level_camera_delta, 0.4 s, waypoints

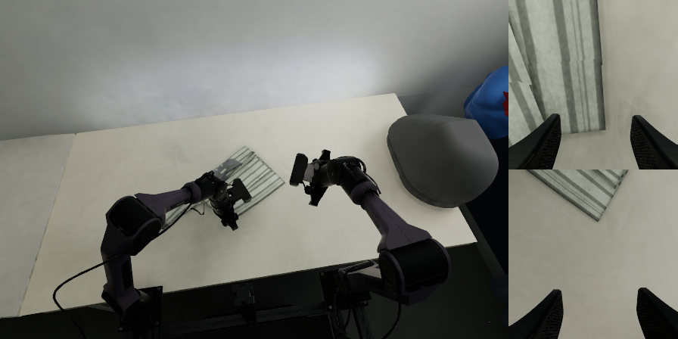R 161 784 428, -18 91 38, 28 -33 90, 55. L -105 932 371, 11 99 0, 49 -6 -87, 54. Camera 968, -1 86 51, 100 2 0

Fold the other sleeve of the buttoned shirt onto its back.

R451572534474443484499 L508485499506500496500
